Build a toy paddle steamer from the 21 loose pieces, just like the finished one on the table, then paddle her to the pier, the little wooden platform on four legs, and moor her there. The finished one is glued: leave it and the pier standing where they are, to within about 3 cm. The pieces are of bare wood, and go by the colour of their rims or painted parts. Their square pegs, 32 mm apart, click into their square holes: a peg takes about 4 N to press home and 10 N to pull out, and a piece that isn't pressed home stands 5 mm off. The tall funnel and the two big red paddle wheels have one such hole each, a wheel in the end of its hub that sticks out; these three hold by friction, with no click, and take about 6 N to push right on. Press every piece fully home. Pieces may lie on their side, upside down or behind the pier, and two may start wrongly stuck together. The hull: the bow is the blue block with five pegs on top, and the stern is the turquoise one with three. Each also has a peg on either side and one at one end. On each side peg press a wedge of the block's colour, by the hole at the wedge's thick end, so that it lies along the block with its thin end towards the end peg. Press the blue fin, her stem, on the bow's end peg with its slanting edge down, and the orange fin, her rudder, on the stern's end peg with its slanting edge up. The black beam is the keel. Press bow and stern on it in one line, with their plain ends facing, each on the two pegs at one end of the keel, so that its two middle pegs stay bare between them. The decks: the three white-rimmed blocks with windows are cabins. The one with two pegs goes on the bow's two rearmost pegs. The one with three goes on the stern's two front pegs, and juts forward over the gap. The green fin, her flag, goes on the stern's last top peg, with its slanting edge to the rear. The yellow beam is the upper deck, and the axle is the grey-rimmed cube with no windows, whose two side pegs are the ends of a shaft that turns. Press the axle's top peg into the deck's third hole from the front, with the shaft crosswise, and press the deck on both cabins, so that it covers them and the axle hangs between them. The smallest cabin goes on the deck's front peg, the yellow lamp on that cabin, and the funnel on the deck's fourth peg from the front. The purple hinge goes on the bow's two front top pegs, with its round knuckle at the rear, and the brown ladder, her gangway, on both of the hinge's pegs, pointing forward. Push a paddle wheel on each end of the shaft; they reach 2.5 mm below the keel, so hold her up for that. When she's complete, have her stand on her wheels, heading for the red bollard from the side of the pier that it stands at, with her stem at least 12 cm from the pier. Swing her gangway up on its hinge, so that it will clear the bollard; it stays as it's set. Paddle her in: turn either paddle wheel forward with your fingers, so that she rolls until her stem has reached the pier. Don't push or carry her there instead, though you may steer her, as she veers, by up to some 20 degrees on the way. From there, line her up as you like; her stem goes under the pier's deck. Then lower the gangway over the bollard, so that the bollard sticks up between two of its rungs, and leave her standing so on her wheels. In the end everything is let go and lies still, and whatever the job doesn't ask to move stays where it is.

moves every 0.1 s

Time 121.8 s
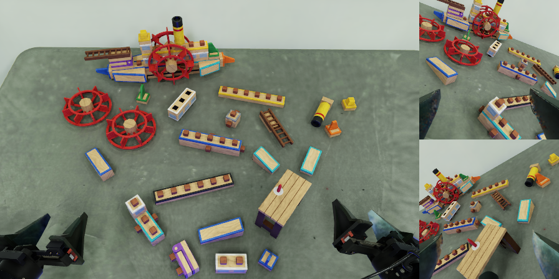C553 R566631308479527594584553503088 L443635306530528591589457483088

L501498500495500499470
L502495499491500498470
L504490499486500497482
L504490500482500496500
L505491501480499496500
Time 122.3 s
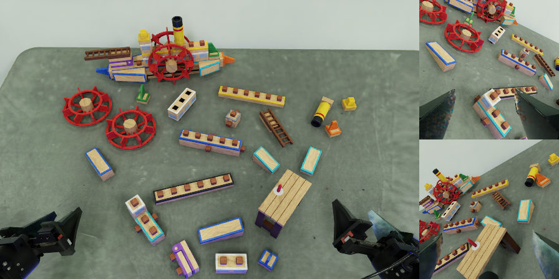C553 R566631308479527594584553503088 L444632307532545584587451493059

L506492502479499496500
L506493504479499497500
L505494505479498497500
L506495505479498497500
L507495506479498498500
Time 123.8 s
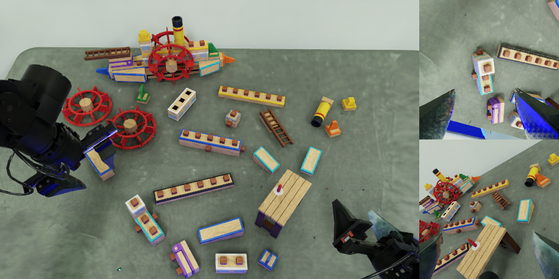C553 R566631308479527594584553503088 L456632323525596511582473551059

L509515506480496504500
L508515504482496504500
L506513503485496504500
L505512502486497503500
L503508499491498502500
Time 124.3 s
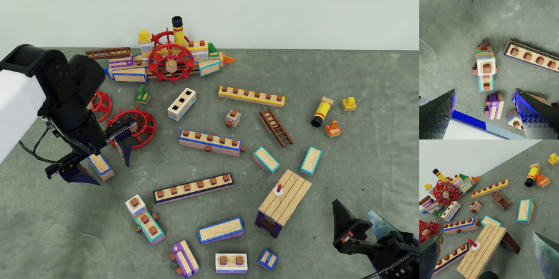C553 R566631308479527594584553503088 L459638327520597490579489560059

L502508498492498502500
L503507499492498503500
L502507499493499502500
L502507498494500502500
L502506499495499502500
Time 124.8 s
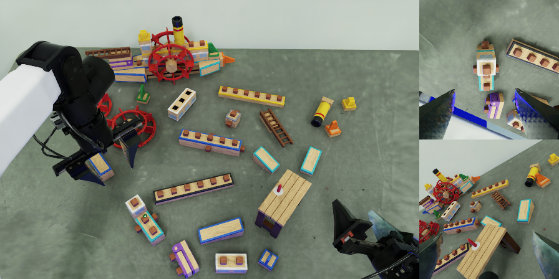C553 R566631308479527594584553503088 L461641328518597484578495562059

L501507498495499502500
L501506498496500501500
L501507498
L501505498
L501504498
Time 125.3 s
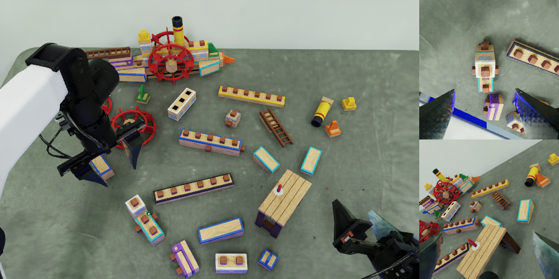C553 R566631308479527594584553503088 L461643328518597482578497562059

L500503498
L500503498
L500503498
L500502498
L500501497
L500500498
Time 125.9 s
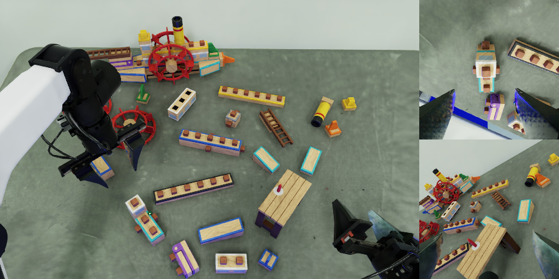C553 R566631308479527594584553503088 L462643328518596480578498562059

hold
hold
hold
L501511498
L503521497501500500500
L505525497
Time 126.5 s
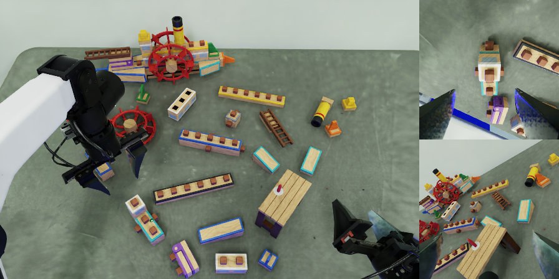C553 R566631308479527594584553503088 L462648326517596478578501562059

L505523499503499500500
L505522499
L505520499
L504517499
L503515500
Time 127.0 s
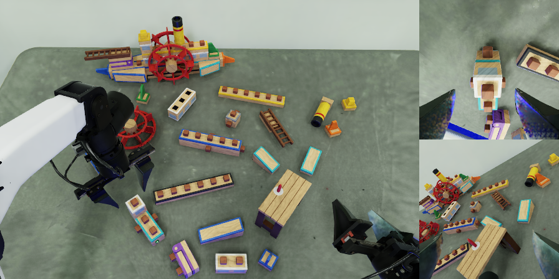C553 R566631308479527594584553503088 L464659324517596479578500563059

L502508501
L502507501
L502508499
L502507499
L502505500
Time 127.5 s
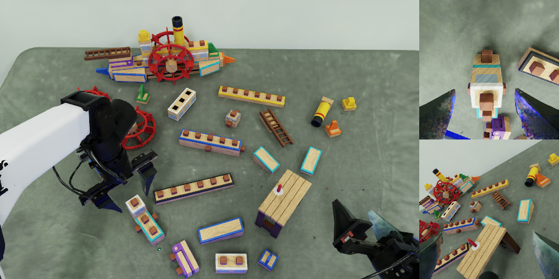C553 R566631308479527594584553503088 L465663324517596480578500563059

L501506500
L501506499
L502505500
L502506500
L501504500
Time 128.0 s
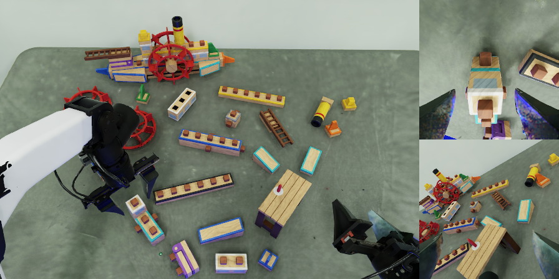C553 R566631308479527594584553503088 L465666323517597480578499563059

L500502500
hold
hold
L500501500501500499460
L500501500501500499460
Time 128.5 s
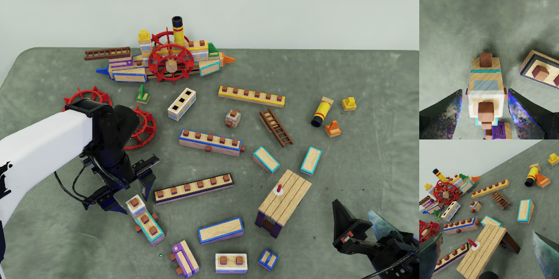C553 R566631308479527594584553503088 L465667323517597480578499563045

L500499501501500500460
L500498501501501500470
L500499501500500500470
L500499501500500500470
hold
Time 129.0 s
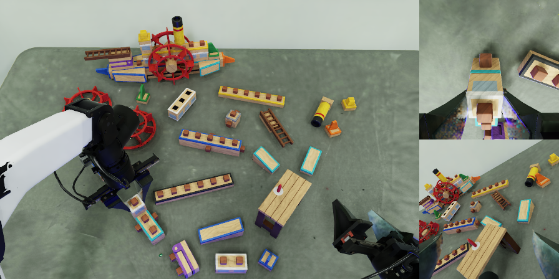C553 R566631308479527594584553503088 L465666324517597481578498563031

hold
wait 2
R492496502500496501469 L500487500
R485491505501491502469 L501474501
R474484508502485504482 L507469502503504494490
R468480509502481505500 L514470501505507489490
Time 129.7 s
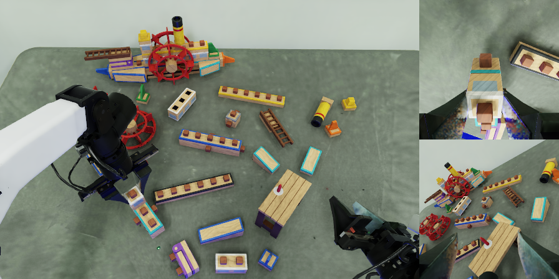C553 R560628310468527591582556512057 L467658325520596483579494561031

R465478508503479505500 L520477502506510485490
R464478507503478505500 L523484503508511484490
R464479506504477505500 L524488504509512484490
R465480505504477505500 L524489505510512483490
R467481504504477505500 L523489505511512483490
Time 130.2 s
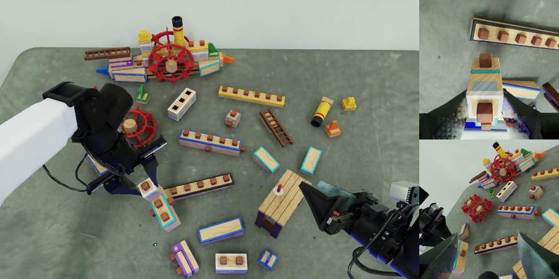C553 R545620314437521575568562539057 L476650326541591489583468545031

R468481503504477505500 L523488505512513483490
R470484501504477504500 L522487505512513483490
R472486500504478504500 L522486504512513484490
R475489499504478504500 L521486503513513484490
R477490498504478504500 L521485503514513484490
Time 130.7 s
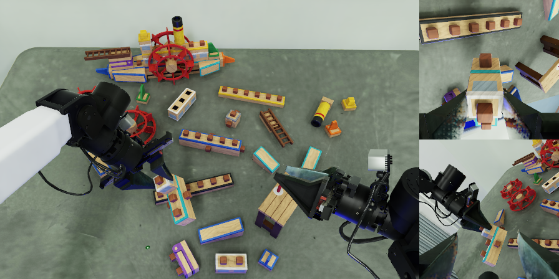C553 R532615316415514550546565560057 L484645327559580494579443523031

R480492497504479504500 L520484502514513484490
R482493496504480504500 L520483501515513484490
R484496496503480504500 L519482500515513484490
R486498495503479504500 L518482500515513484490
R488500494503480503500 L517481498516513484490
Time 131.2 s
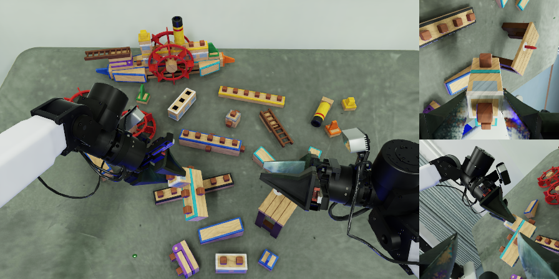C553 R525614316404507526524565572057 L491640327573568496568427499031

R490501494503481503500 L516480497516513484490
R493502494503484503500 L515479496516513484490
R495503495502486502500 L514479496517512484490
R497501496501491501500 L513479494517512484490
R498500497500496500500 L512478494518513484490
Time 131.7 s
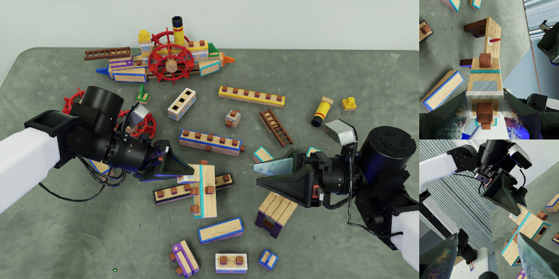C553 R523615314400503504505563577057 L496632324586550496547417469031

R499500498 L511478492518513485490
L510478491518512485490
L509478490518512485490
L508478489518512485490
L507479489517512486490
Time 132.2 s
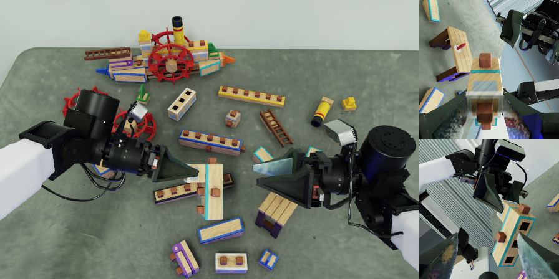C553 R522615314400504503505563577057 L499624320594534491524421444031

L506480489516511487490
L504486492511508490490
L503488492510507491490
L502488492510506492490
L502488493509506493490
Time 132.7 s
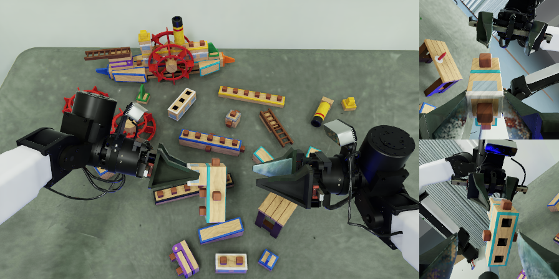C553 R522615314400504503504563577057 L500620317596525487510428432031

L502489493508506493490
L502490492508506493490
L502491493507505493490
L501490493508505493490
L501490493508505493490
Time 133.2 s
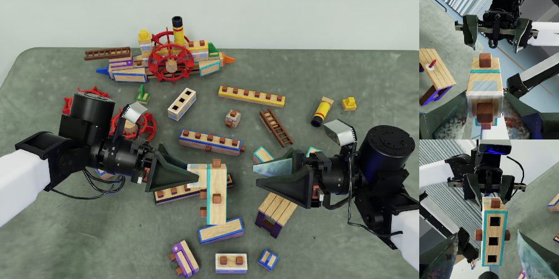C553 R522615314400504503504563577057 L501617315597520484502433426031

L501491494506505494490
L501494496504503496490
L501495497503502497490
L501496498502502498490
L501496498502502498490
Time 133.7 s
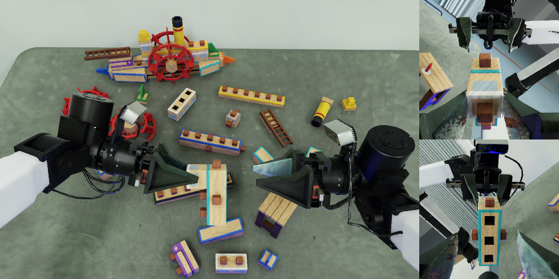C553 R522615314400504503504563577057 L501617314597518483499435424031

L501496498502502498490
L501496498502502498490
L501497499
L500498500
hold
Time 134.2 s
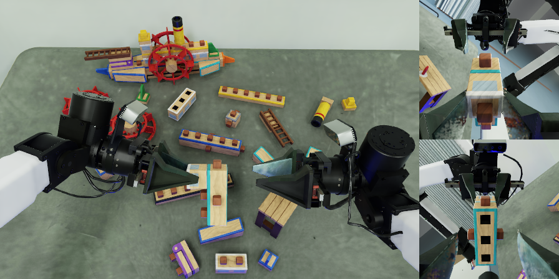C553 R522615314400504503504563577057 L501615314597517481496437423031

hold
hold
hold
R493500498
R485499497501499501500
R481500499
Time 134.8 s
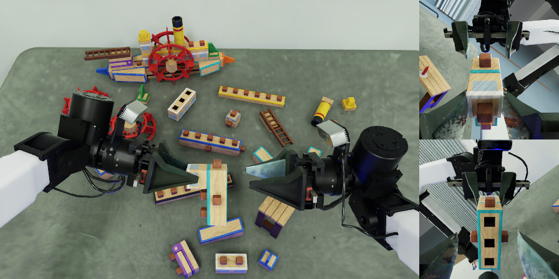C553 R519615313400503501502562578057 L501615314597517481496437423031

R480501502
R481501502
R483500503
R490499503
R492500503
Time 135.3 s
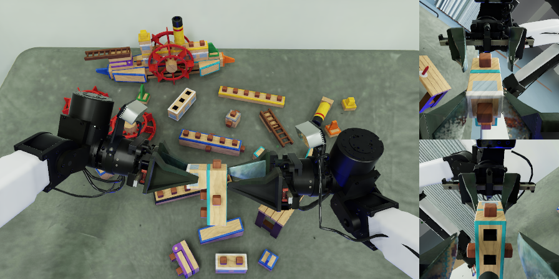C553 R511616313400503501502563578057 L501615314597517481496437423031

R491500502
R492499502
R494499503
R493499503
R494500502
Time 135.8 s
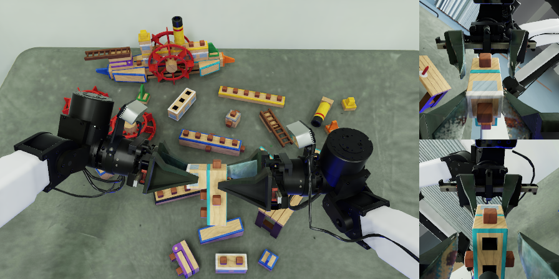C553 R507616313400503501502563578057 L501615314597517481496437423031

R494499502
R493499502
R495499502
R498500502
R500499502
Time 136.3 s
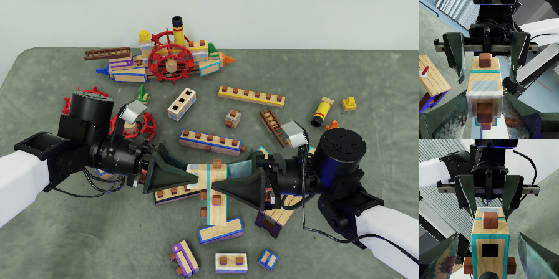C553 R505616313400503501503563578057 L501615314597517481496437423031

R500499502
hold
hold
hold
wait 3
R500500500500501500460
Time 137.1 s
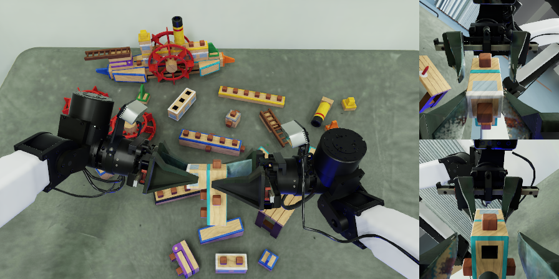C553 R505616313400503502503563578050 L501615314597517481496437423031

R500500500500500500460
R500500500500500500460
R500501499500500500469
R500501499500500500469
R500500499500500500469
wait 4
R502500501 L498501501499499500490
R503500502500501502490 L497502502
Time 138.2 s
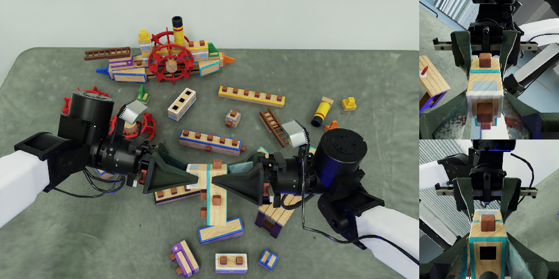C553 R505616314400503503504563578031 L501615314597517481496437423031

R504500503500503501490 L496502502498498501490
R505499503501505501490 L495502502498498501490
R506500505501505498490 L494503503498497501490
R506500506500505496490 L493504504498497502490
R505501506499502495490 L494504505498496502490
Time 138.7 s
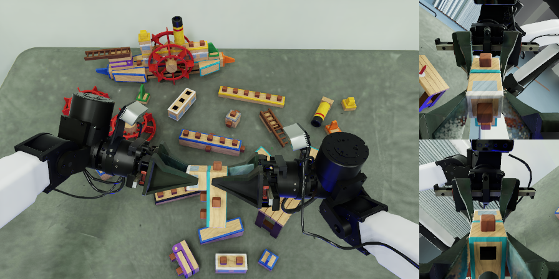C553 R506616313400504506507563577031 L501615313597516480495436423031

R505501506498499496490 L494503505498496502490
R506501505500496499490 L494503505498496502490
R506501504502495501490 L494504505498497502490
R505499503502497503490 L494503504498497502490
R505498502502498505490 L494502503498498501490
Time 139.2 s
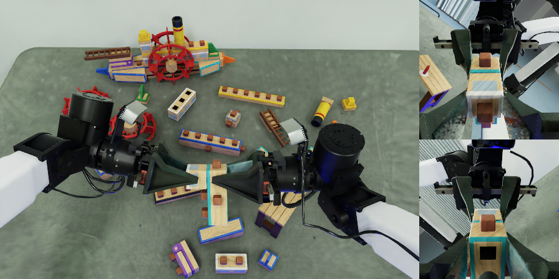C553 R505616314400504500503563578031 L501616314597517482497437423031

R506498502501501506490 L494502503497498501490
R506497503500504505490 L494502503498498501490
R506497504501507503490 L494502503498498501490
R506498505502508500490 L494502504498498501490
R504498506501506497490 L496502503498498501490
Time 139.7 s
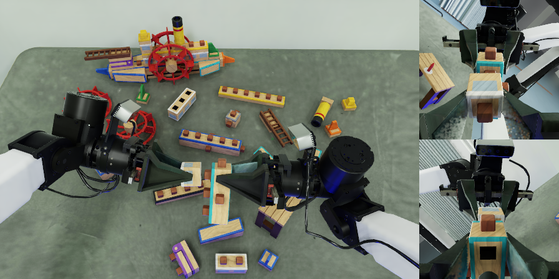C553 R507615314400499507505562578031 L498616315597518483499435424031

R500500503500502495490 L502501499
R500502502499499496490
R500501501500497499490
hold
R501498502
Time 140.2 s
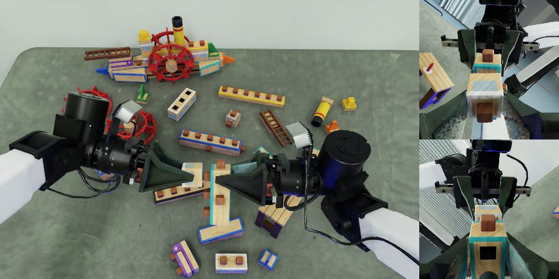C553 R507616314400503505506563578031 L499616315597518483499435424031

R501497502
R501498502
hold
hold
R504499500
R508499500
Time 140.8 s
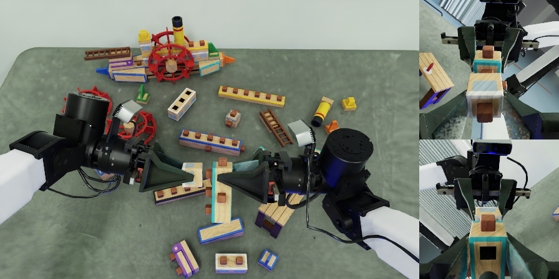C553 R508615315400503505506562578031 L499616315597518483499435424031

R509499500
R505501499
R505503498
R507503498
R508502499
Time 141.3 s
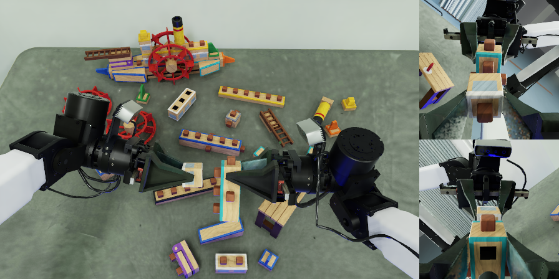C553 R511615315400503505506561579031 L499616315597518483499435424031

R507502499
R504503498
R501503498
R500503499
R500503499
R500503499
R500503499
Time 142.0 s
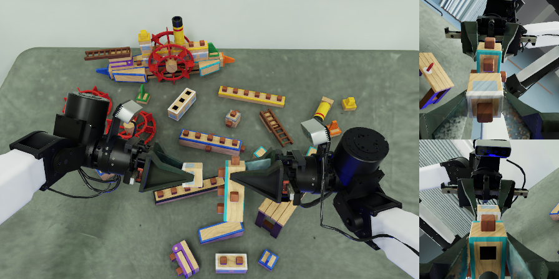C553 R513615315400503505506562579031 L499616315597518483499435424031

R500502499
hold
hold
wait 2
R508500501 L503506501501498505490
R516499502 L507512502501497510490
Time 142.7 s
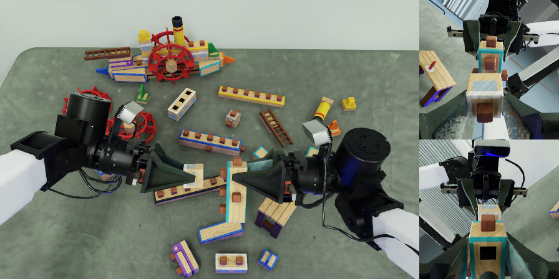C553 R514615315400503506506562578031 L500618315596522484502435424031

R523497511500505500490 L509518501502497516490
R524496519500508500490 L508522499503497519490
R523496523500510500490 L504525496504498522490
R521495523500510500490 L501525495504499522490
R519495521500510500490 L497525494505501522490
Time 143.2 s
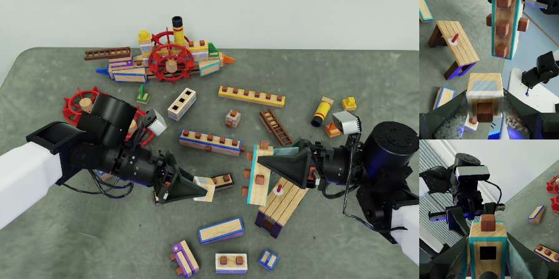C553 R525614323402503518516562577031 L503628314585551489524443422031

R518495520500509500490 L495525492505503522490
R516496518499508500490 L492524491505504522490
R515496516500508500490 L489524489505505522490
R513497514500507500490 L487524489505506522490
R513496513500506500490 L485525489505507521490
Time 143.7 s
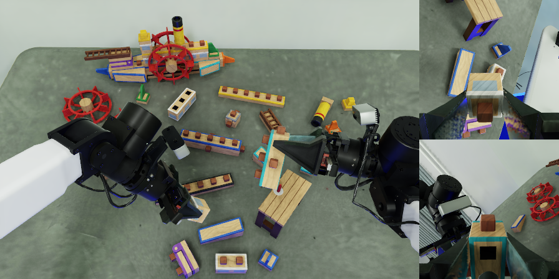C553 R532613329404503529525562575031 L500639309564576489535458416031

R511496512500505501490 L483524490505508521490
R510497511500505501490 L482523490504509521490
R509496509500505500490 L481522490504510520490
R509496508501504500490 L480521490504511520490
R508496508501504500490 L479520491505511520490
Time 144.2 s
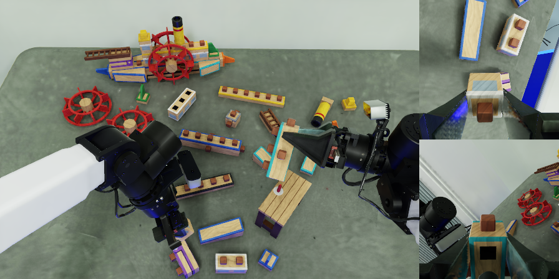C553 R536612333407503536530563572031 L491651305532594489533478408031

R507497507501503500490 L478520491504511520490
R505497505 L477519491504512519490
R503498504 L476519491503513519490
R501498503 L476517493503513519490
R501497502 L476516493502513519490
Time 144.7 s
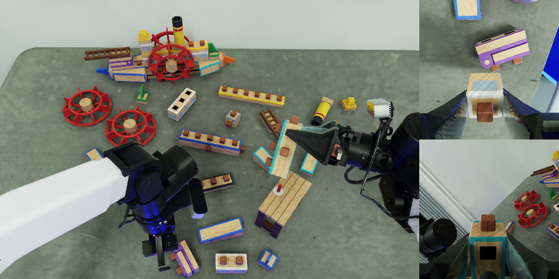C553 R538612334407503537531563572031 L481660302501600493519493402031

R501497502 L477514494502513519490
R501497502 L477512495502513518490
R501498501 L480511496502512515490
L483511496501510513490
L489507497500506508490
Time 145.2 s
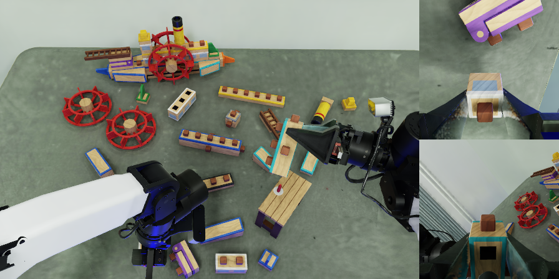C553 R538612335407503537531562572031 L474666300478598499503500400031

L494507498499503504490
L496507499499502502490
L496507498
L497506498
L497506499
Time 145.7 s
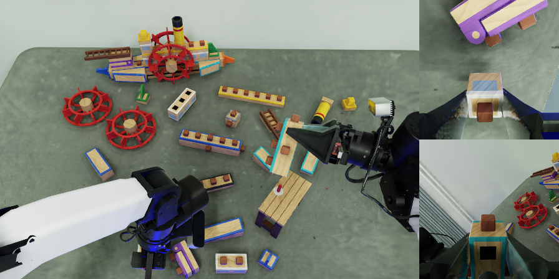C553 R538612335407503538531562572031 L473669300476597500500500400031

L497506498
L497506498
L497507498
L497504498
L497501498
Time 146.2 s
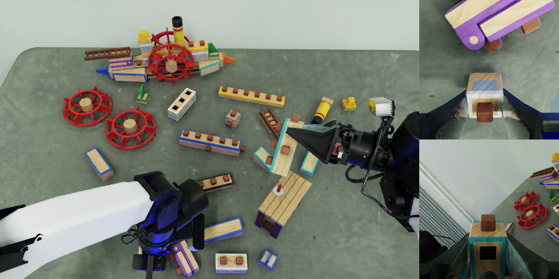C553 R538612335407503538531562572031 L473672300476597500500500400031

L497500499
L497500498
L497499498
L497499498
L498500499
hold
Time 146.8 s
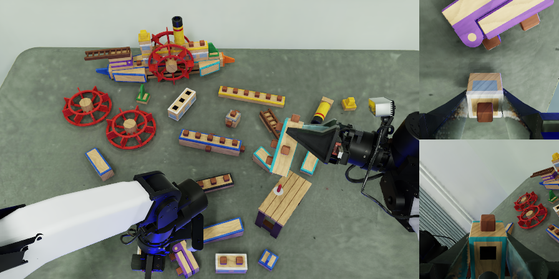C553 R538611335407503538531562572031 L472672300475597499500499400031

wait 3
L500502500
L500505500
L500508500
L501508500
L502505501
L502502501
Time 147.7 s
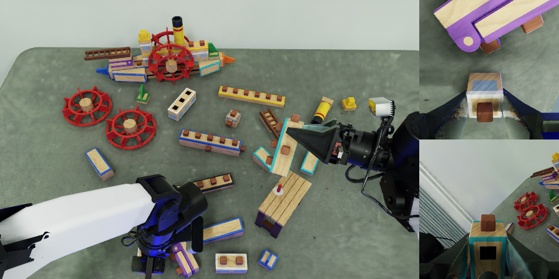C553 R538611335407503538531562572031 L472675300475597499500498400031

L501501500
hold
L501501500501500500516
L501501501501500500516
L501501501501500500513
hold
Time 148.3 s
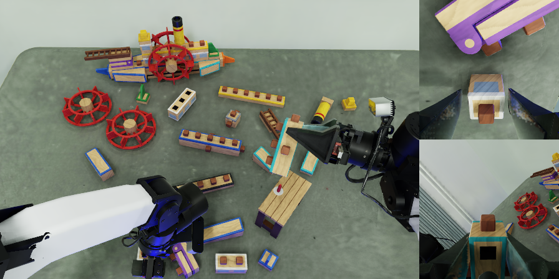C553 R538611335407503538531562572031 L472675300475597500499499400045

hold
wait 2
R491502498504499499490 L504488500
R483503496508498498490 L508476501
R476504492512497498490 L506465500497500497500
R475506490514496498490 L501461499494499494500
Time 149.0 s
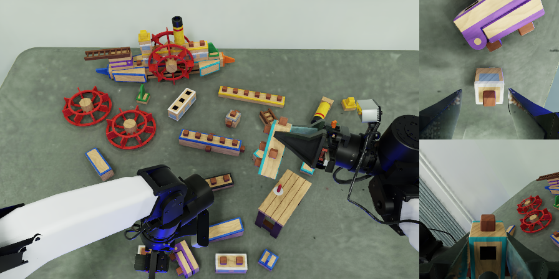C553 R531612333406501535530554579031 L475666301477597499500499400045

R478505491513497498490 L500466497493500494500
R476504489514497498490 L497467496492500490512
R471504486517497499490 L494465494490501485512
R470504482518496499490 L492462496490501481507
R472502482518497500490 L493464495491502480500
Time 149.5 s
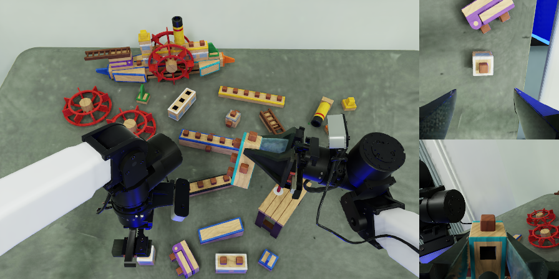C553 R519613327404495529525534590031 L472651301494599488501488401056

R476501483516497501490 L495466494493503479500
R479501483514498501490 L496466494495503478500
R483501484512499501490 L498467494497504477500
R485501486510499501490 L499468494498504477500
R488501487509499501490 L502470494499505477500
